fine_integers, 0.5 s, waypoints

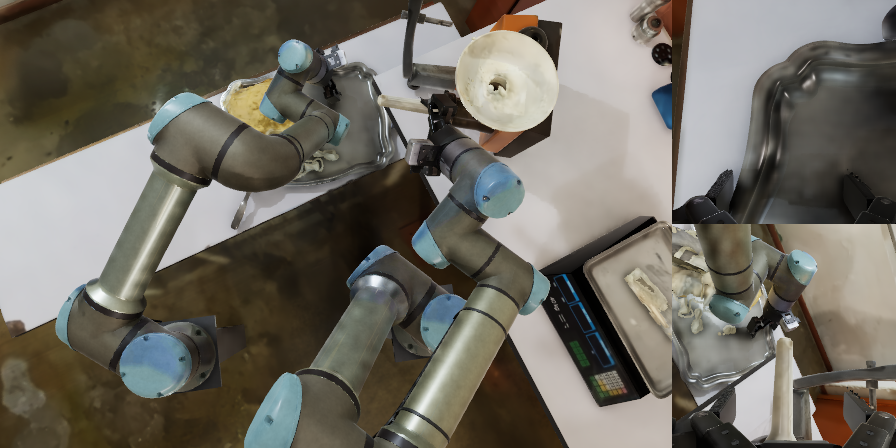R 404 -281 442, 68 13 -72, 73 -18 65, 87. L 711 -168 12, 19 -39 -90, -97 -20 -12, 87. Camera 62 -4 1407, 16 -8 -98, -13 -99 6
40407,-28058,44163,19668,17189,9034,8736,71117,-16825,1183,22248,-18629,6066,8730

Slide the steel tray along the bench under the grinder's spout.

40409,-28065,44161,19669,17203,9032,8760,68472,-17094,1348,22229,-18639,6064,8717
